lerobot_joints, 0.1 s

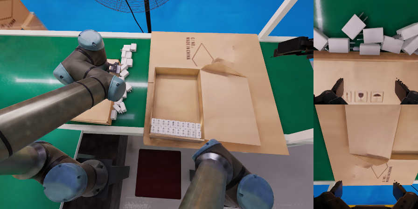R joints 46 -127 111 -95 -70 -40, 377 -356 427, 48 2 -87, -1 100 2, 88. L joints 65 -88 126 -124 -81 -115, 437 295 92, 0 18 -98, -100 0 0, 88. Camera 70 -6 778, 37 4 -93, 6 -100 -2
{"right_j1.pos": 45.7, "right_j2.pos": -126.7, "right_j3.pos": 110.8, "right_j4.pos": -95.4, "right_j5.pos": -69.7, "right_j6.pos": -39.6, "right_grip.pos": 100, "left_j1.pos": 64.6, "left_j2.pos": -88.5, "left_j3.pos": 126.2, "left_j4.pos": -124.0, "left_j5.pos": -80.8, "left_j6.pos": -115.0, "left_grip.pos": 100}

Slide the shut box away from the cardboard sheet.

{"right_j1.pos": 45.7, "right_j2.pos": -126.7, "right_j3.pos": 110.8, "right_j4.pos": -95.4, "right_j5.pos": -69.7, "right_j6.pos": -39.6, "right_grip.pos": 100, "left_j1.pos": 58.3, "left_j2.pos": -86.1, "left_j3.pos": 123.7, "left_j4.pos": -122.9, "left_j5.pos": -81.3, "left_j6.pos": -121.3, "left_grip.pos": 100}
